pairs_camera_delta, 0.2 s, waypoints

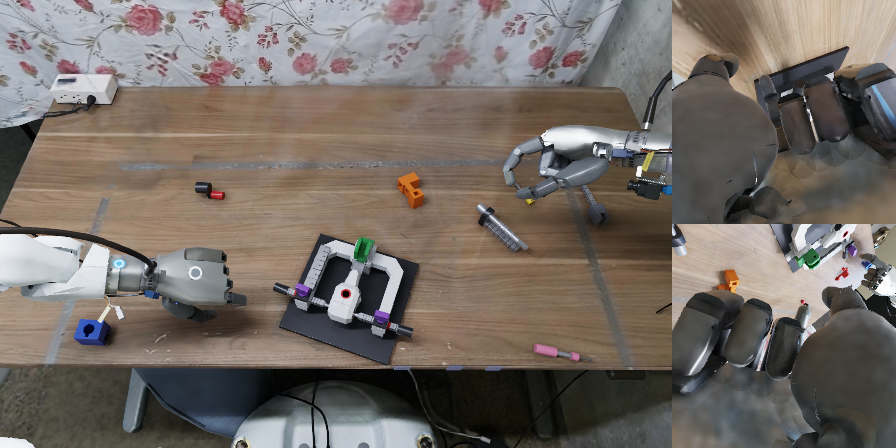R 279 -57 758, -66 64 39, 23 67 -71, 20, tips -49 -139 237, -47 -166 236, -18 -133 140, 0 -134 138, 15 -145 126. L -196 147 852, 10 35 93, 90 -44 7, 27, tips -61 146 218, -62 183 219, -27 150 121, -12 153 121, 8 162 108. Camera 866, 0 -55 -84

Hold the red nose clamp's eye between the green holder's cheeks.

R: position x=+0 y=+0 z=+0 rotation rx=+0.3 ry=+0.4 rz=-0.1 grip=+2 thumb thumb_x=+0 thumb_y=-1 thumb_z=+0 index index_x=+0 index_y=+1 index_z=+0 little little_x=+0 little_y=+0 little_z=+0 | L: position x=-66 y=-14 z=+7 rotation rx=+3.6 ry=-6.1 rz=+0.2 grip=-1 middle middle_x=+0 middle_y=+0 middle_z=+0 ring ring_x=+0 ring_y=+0 ring_z=+0
